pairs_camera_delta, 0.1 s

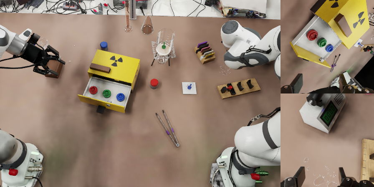R 543 -212 1292, 41 24 88, 42 81 -41, 61. L -382 -120 1065, 74 42 53, 62 -73 -28, 65. Camera 1184, 2 -44 -90

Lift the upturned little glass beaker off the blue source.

R: position x=-44 y=+26 z=-15 rotation rx=-1.7 ry=-7.3 rz=-2.6 | L: position x=+0 y=+0 z=+0 grip=-1
